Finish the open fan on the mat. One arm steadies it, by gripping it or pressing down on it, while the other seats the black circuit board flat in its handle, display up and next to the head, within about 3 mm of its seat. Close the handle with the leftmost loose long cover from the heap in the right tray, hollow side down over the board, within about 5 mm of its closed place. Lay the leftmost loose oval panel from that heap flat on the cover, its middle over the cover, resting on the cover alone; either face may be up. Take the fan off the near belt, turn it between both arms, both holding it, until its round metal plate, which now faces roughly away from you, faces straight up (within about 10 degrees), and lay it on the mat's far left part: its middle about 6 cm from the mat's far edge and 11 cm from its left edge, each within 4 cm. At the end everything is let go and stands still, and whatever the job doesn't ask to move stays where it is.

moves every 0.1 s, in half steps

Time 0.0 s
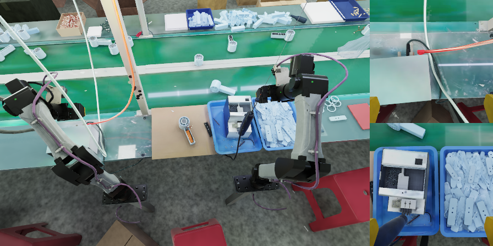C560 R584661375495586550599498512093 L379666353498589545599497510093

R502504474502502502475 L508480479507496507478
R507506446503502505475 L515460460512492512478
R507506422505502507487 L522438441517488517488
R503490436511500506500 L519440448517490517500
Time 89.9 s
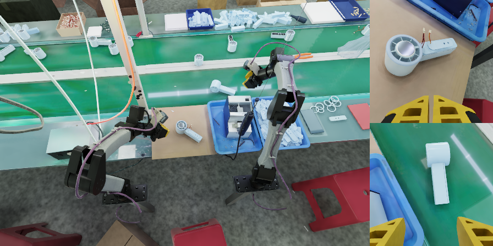C560 R572703431439574528538497592043 L476710356578558522548466420000

R460552522488492508500
R462554522491492507500
R461558528493492507500
R461550518491492507500
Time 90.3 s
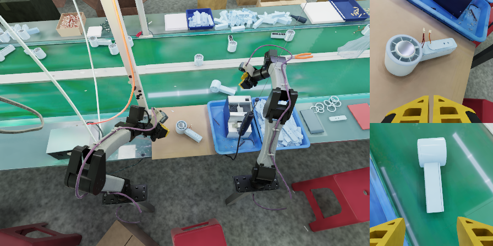C560 R569712437438574525536498593043 L476710356578558522548466420000

R462546510491492507500
R464536506493492507500
R467532505495492507500
R467530503495492507500
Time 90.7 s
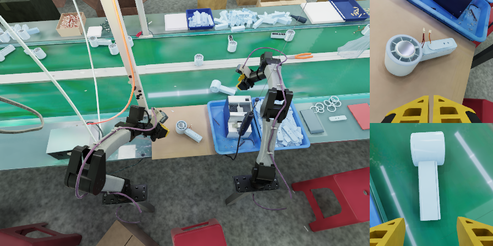C560 R568719440438574524534499594043 L476710356578558522548466420000

R468528499495492507500
R468522497495492507500
R468518497495492507500
R468516497495494507500
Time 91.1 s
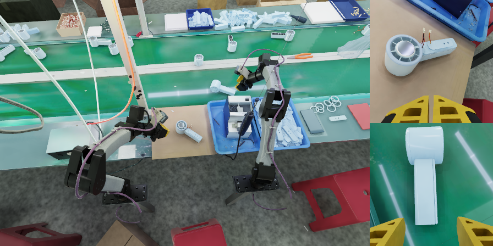C560 R567722441438574524533498594043 L476710356578558522548466420000

R468518495493494507500
R469518493493494507500
R471516491491494507500
R472512487491494507500
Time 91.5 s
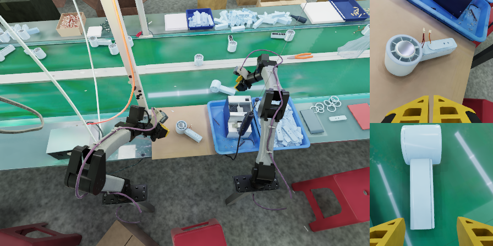C560 R566724443437574524533497594043 L476710356578558522548466420000

R472506485491494507500
R473504481490494509500
R473504481490494509500
R473504481488494508500
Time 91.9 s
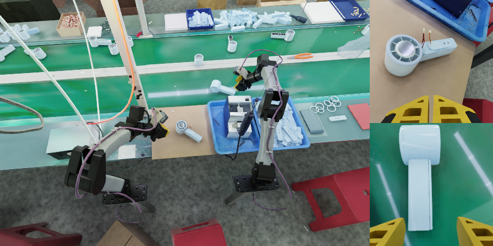C560 R566725443437574524532496595043 L476710356578558522548466420000

R474504484490496509500
R479502482490496509500
R487500482491498507500
R494500485493500505500
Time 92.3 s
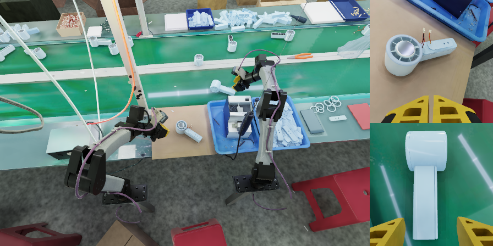C560 R563725442436573521530499595043 L476710356578558522548466420000

R498502489495500503500
R499502494
R500496498
R502494500
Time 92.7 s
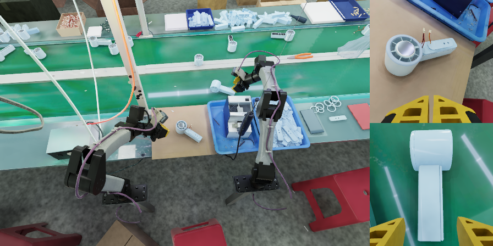C560 R563726441435573519530501595043 L476710356578558522548466420000

R502494500
R502494500
R502492502
R502490502
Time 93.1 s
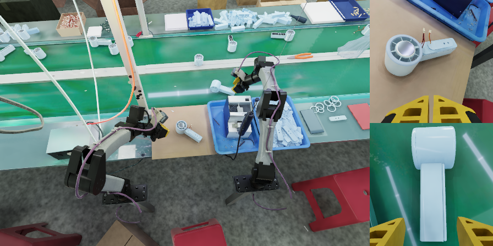C560 R563727440434573518530503595043 L476710356578558522548466420000

R503486507
R503488507
R490514509504498501500
R478542510506496503500
R474552510506496503500
R474558510506496503500
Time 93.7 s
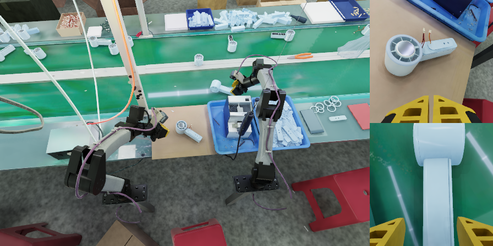C560 R561732439434573516529505596043 L476710356578558522548466420000

R481548515510498502500
R489540518510500502500
R495538515508500501500
R498540512
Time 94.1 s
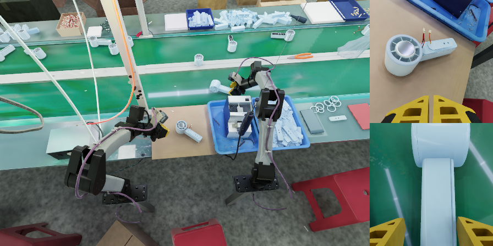C560 R559735440431570518527502596043 L476710356578558522548466420000

R501544508
R501540506
R501540506
R500540502
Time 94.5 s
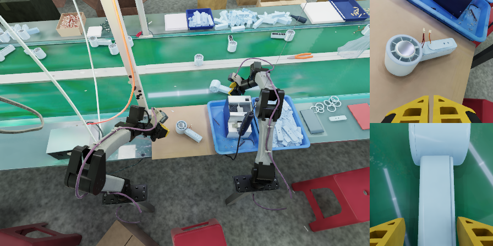C560 R559736441432570519527501596043 L476710356578558522548466420000

R499536504
R500536502
R499534504
R503534507495502491500
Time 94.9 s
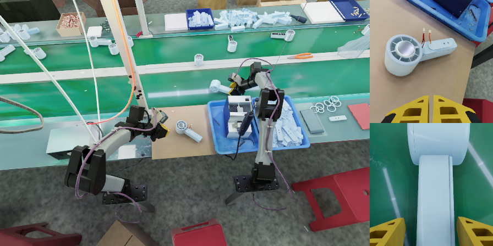C560 R559736441432570520527500596043 L476710356578558522548466420000

R507534509492504487500
R507530509494504487493
R505518507496504489493
R504512499493504493495
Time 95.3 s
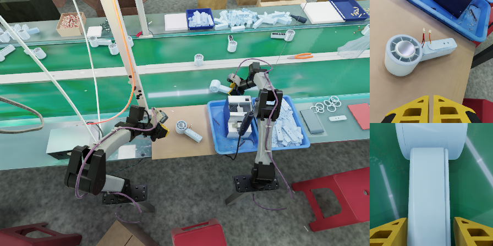C560 R559739443434573520528499596037 L476710356578558522548466420000

R504510499493504495500
R504510501495504495500
R504510501495502495500
R502510498494502497484
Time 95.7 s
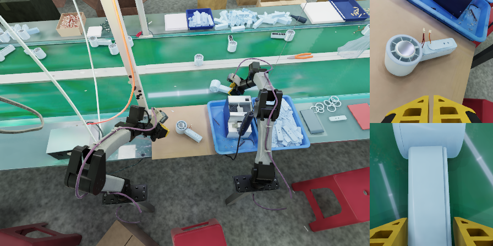C560 R560739443435574520529499596034 L476710356578558522548466420000

R503510496494502497484
R501508494496502499489
R501508494496500499489
R501508494496500499489
R503500496498502498490
R502490498
R504476501502502498490
R505462505506502499490
R511434510512502498490
R512406514519502497490
R514408514519502497490
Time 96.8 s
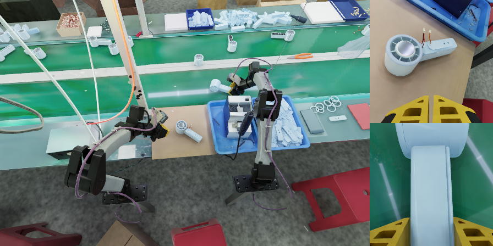C560 R560739443436574520529499596031 L476710356578558522548466420000

R512410514519502497490
R508412515518502501490
R506412515518500503490
R504414515518500503490
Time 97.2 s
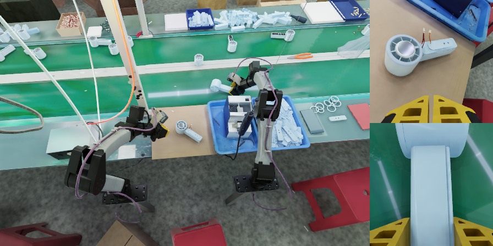C560 R561739443438576520530499595031 L476710356578558522548466420000

R504414515520500503490
R501416516520500503490
R499424516519498505490
R498448512513498504490
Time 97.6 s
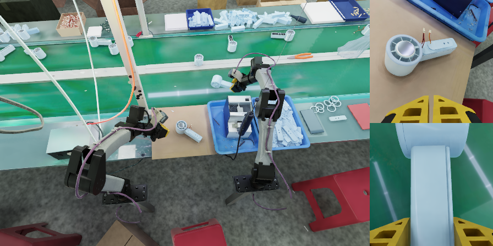C560 R561729444439575525530493595031 L476710356578558522548466420000

R497478508507498505490
R497500504
R498504502
R498504502
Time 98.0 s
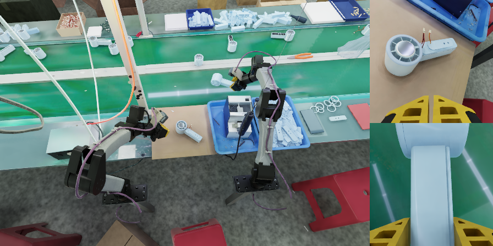C560 R560727444438574526530492595031 L476710356578558522548466420000

R500506502
R502506502
R502508502
R502508502
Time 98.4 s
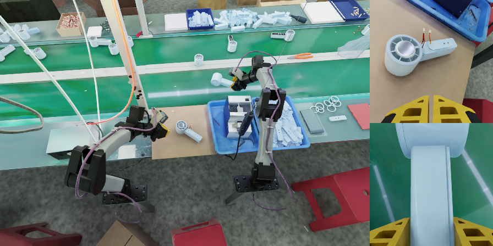C560 R560727444437573526530493595031 L476710356578558522548466420000

R502508502
R500508502
R500508502
R508484487503494507490 L509494506492500499524
R517458470504490515490 L516488511486500498524
R517458468502490514490 L518488513486500498517
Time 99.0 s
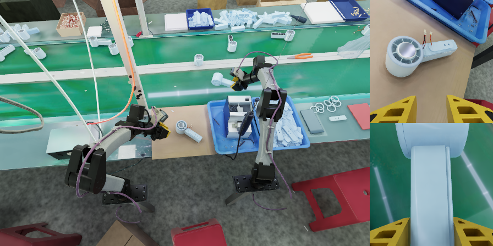C560 R562727444434570526528492596031 L476709358578558522549464421023

R505434456502490512490 L522486514482500497525
R487410447504486511490 L527486509478502496524
R474410449505486509490 L526488504478502496513
R466400448507486509490 L530486505477502494525
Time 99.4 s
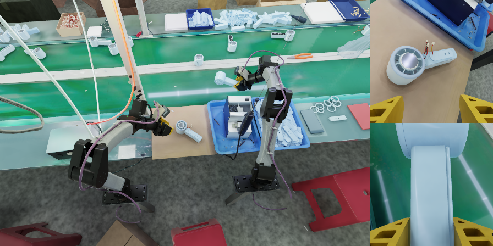C560 R564719440430566526525490596031 L478707361579559520550459423053

R459404442503486509490 L530486503475502494525
R461428445499488506490 L528490503477504494513
R451426441497486506490 L532484505475504494517
R444426434495484505490 L536480506468504495516
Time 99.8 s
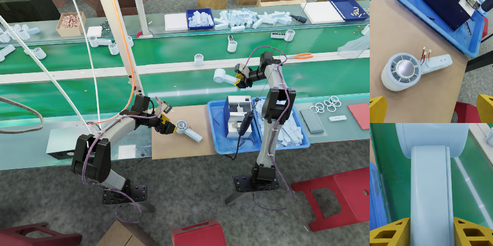C560 R561709436427564525522487597031 L481704364580558515549452427083

R449436439495486505490 L534482506472504495508
R447432430495484505490 L539476511465502492500
R446432422493482505490 L544472514455500490500
R453442429493484505490 L542476513459502491500
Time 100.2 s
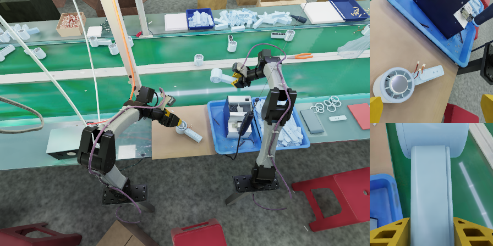C560 R555701429425563521516486598031 L487700369582557508547442434087

R450442421491482507490 L544472514455502490500
R450444410490480509490 L545470510447500489500
R457454418489482506490 L539476507453500490500
R457452408491480507490 L541474507451500490500
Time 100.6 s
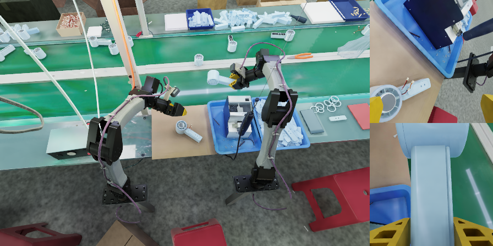C560 R550696422422561515509487599031 L492694375584554501545430445087

R458452400490478509490 L543472507447500489500
R463460409488482508490 L539474509453502490500
R464458403490480509490 L541474507451500490500
R465462395490480509490 L541472507445500489500
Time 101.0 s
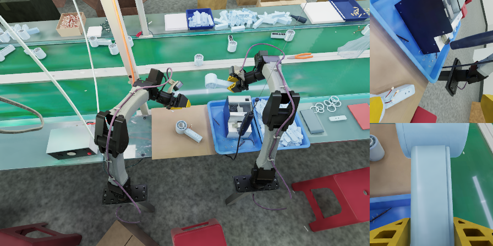C560 R547692412420559508501488599031 L497689380587549493542419459087

R470468404490482509490 L538476504451500490500
R470472402491480507490 L540476505451502490500
R471478406491480507490 L536480502449502489500
R472486404489482506490 L538478504451502490500
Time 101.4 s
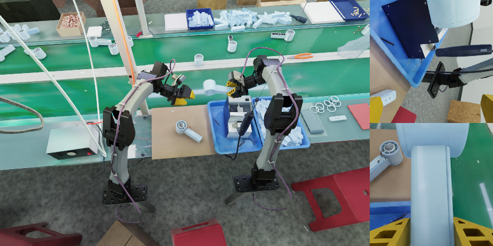C560 R544690402418557502494488599031 L502683385590542487538411473087

R477486421489486504490 L527490494461502493500
R477488431489486504490 L524492490463502494500
R480492438489488502490 L522492491466502494500
R478500436486488502490 L525492498468502495500
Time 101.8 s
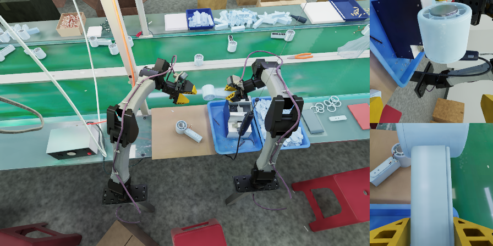C560 R543691396418557498489488599031 L504680387591538484535408484087

R480500438486490500490 L523498498470504495500
R481496442488490500490 L521502493472504495500
R485494447490492500490 L520504491472504495500
R486494449490492500490 L520502491474504496500
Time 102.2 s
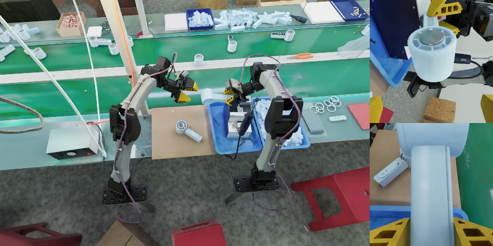C560 R541693393418557494486490599031 L505679388592534482533406491087

R486496451490492498490 L521500493476504496500
R485494455492492499490 L519502493478504496500
R487492459492492499490 L516508490480504499500
R490490464492494499490 L514510488482504499500
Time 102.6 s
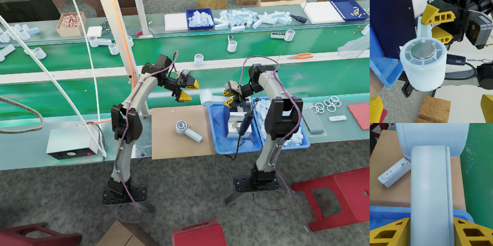C560 R540693391418557492485491598031 L506677389593533481532405495087

R492490466492496499490 L512512488486504500500
R492490466492496499490 L512512488486504500500
R492490466492496499490 L512512488488504498500
R494490473492496499490 L512512490490504498500
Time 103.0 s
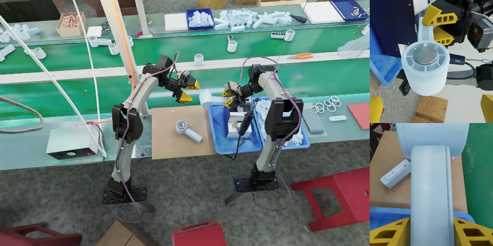C560 R539692389418557492483490598031 L507678388592532479532405498087

R498496477492498499490 L507508493492504499500
R501500484492498499490 L502506498
R502502490494500499490
R501502496
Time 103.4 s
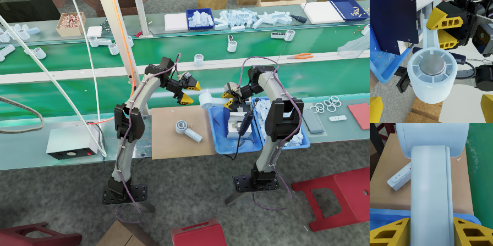C560 R539692387418556489483494598031 L508679388592531476532405502087

L498494500
L498494500
L498494502
L498494502
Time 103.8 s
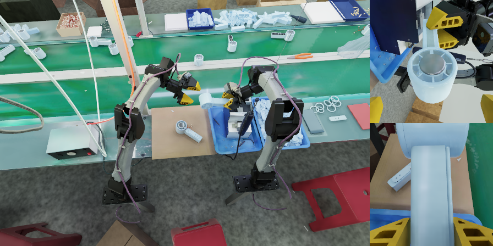C560 R539692386418556489483494598031 L508679388592531476532405501087

L498494500
L498496500
hold
hold
L521504493
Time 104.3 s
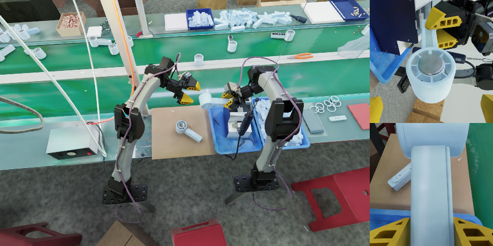C560 R539692386418556489483494598031 L508679388592531476532405500087

L545512487501500496500
L562518482499500496495
L574504480503500492495
L560482492510498489489
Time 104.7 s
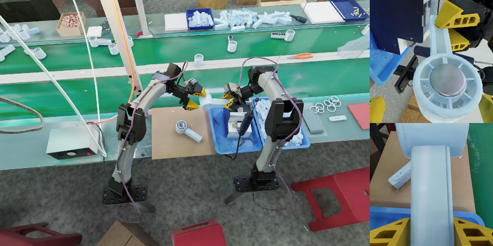C560 R540693386419558489482494598031 L515686384592529473532405506083

R497494504 L545476499513496492491
R497494504 L529476507513494496495
R497494504 L519480507511494498500
R497494504 L513482506508494499500
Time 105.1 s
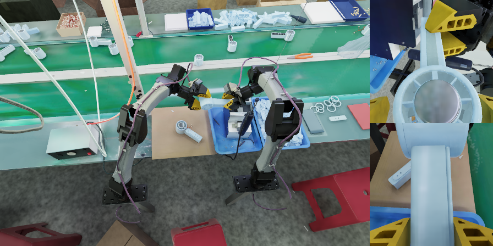C560 R540693386419558489482495598031 L521685383593526473529404504075

R498494502 L510484502508494499500
R498494502 L508484501508494499500
R498496502 L504484501508494501500
L504480503510494500488
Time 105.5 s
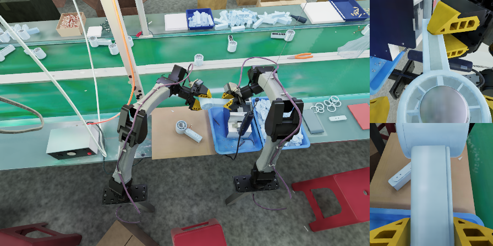C560 R539692386419557489482494598031 L522686383593526473528404505072

L504480503510494502488
L502484502508494501494
L501490504506496503500
L502494502
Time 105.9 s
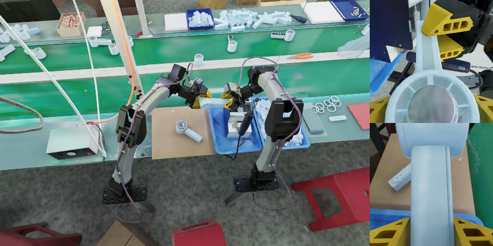C560 R539692386418557489482494598031 L522684383593527475529404503063

L502496502
L502494500504500499486
L502492500502500498486
L500494500500500498490
